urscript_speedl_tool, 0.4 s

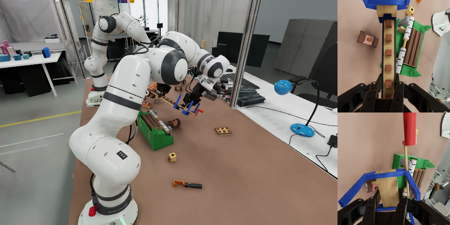R 100 524 890, -59 81 -8, -64 -52 -56, 44. L -53 517 1029, -28 83 -48, -56 -55 -62, 32. Camera 716, 0 53 85, 100 0 0

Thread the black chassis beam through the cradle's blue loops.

speedl(in_tool([0.000, -0.001, -0.001, 0.00, 0.00, 0.00]), a=5) # right
rq_move(242) # right
speedl(in_tool([0.000, 0.000, 0.001, 0.00, 0.00, 0.00]), a=5) # left
rq_move(254) # left
